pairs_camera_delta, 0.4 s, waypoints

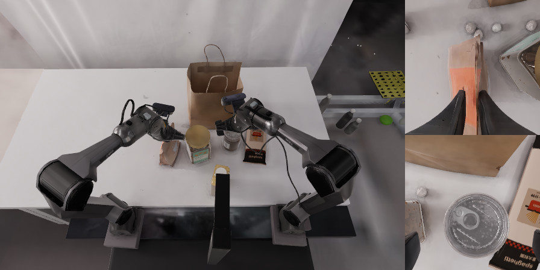R 120 -24 887, -6 20 98, 98 -17 10, 105. L -129 4 867, 10 21 97, 96 23 -14, 11. Camera 900, 0 -51 -86

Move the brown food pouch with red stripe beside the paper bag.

R: position x=+0 y=+0 z=+0 rotation rx=+0.0 ry=+0.0 rz=-0.1 | L: position x=-31 y=-34 z=-10 rotation rx=+1.0 ry=+1.2 rz=+2.0 grip=-11
